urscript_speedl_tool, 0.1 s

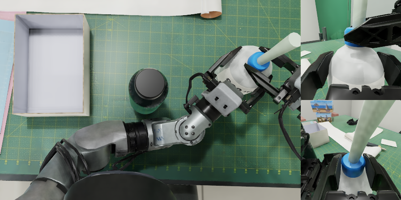R 221 603 137, -71 19 67, 68 -2 73, 35. L 225 639 133, 70 -15 70, 71 -1 -71, 73. Camera 784, 5 99 10, 100 -5 0

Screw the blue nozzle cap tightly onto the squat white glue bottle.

speedl(in_tool([0.000, 0.000, 0.000, 0.00, 0.00, 0.00]), a=5) # right
rq_move(255) # right
speedl(in_tool([0.000, 0.000, 0.000, 0.00, 0.00, 0.00]), a=5) # left
rq_move(55) # left
